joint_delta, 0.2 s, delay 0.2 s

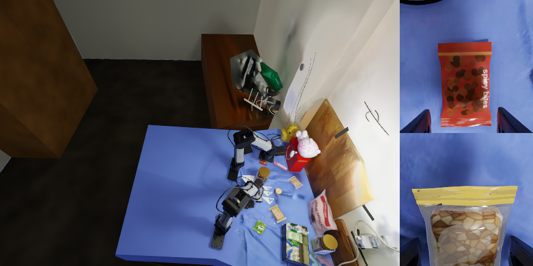R joints 62 96 51 -46 0 38, 122 -2 15, -1 -2 -100, 41 -91 2, 72. L joints 22 82 44 -45 -18 -63, 206 369 52, 0 33 -95, 100 -6 -2, 55. Camera -34 -550 1382, -19 59 -78, 95 30 0

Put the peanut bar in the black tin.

R499500498501500501495 L500500500500500500501
